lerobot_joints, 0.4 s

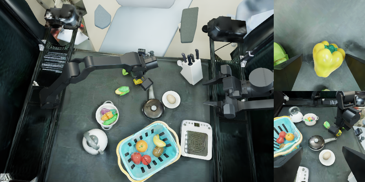R joints 4 37 64 -62 1 1, 5 -263 301, 3 81 -58, 100 -3 1, 69. L joints 12 136 115 -62 -4 -25, 162 -1 28, 10 -10 -99, -72 -69 0, 77. Camera -202 -8 928, 31 1 -95, 5 -100 0
{"right_j1.pos": 4.2, "right_j2.pos": 37.5, "right_j3.pos": 64.3, "right_j4.pos": -62.3, "right_j5.pos": 1.3, "right_j6.pos": 0.5, "right_grip.pos": 81, "left_j1.pos": 11.8, "left_j2.pos": 136.4, "left_j3.pos": 115.2, "left_j4.pos": -61.8, "left_j5.pos": -3.6, "left_j6.pos": -25.1, "left_grip.pos": 90}

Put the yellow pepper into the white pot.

{"right_j1.pos": 4.2, "right_j2.pos": 37.5, "right_j3.pos": 64.3, "right_j4.pos": -62.3, "right_j5.pos": 1.3, "right_j6.pos": 0.5, "right_grip.pos": 80, "left_j1.pos": 11.7, "left_j2.pos": 137.1, "left_j3.pos": 114.7, "left_j4.pos": -60.6, "left_j5.pos": -3.6, "left_j6.pos": -25.0, "left_grip.pos": 40}
